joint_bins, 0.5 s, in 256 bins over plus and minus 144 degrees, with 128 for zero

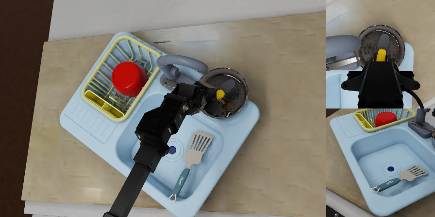R joints -18 4 14 -4 54 15, 337 -121 125, 26 -16 -95, -51 -86 0, 27. Camera 150 -249 799, 24 32 -92, 8 -95 -31

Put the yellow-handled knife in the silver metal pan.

128 130 129 128 125 128 0
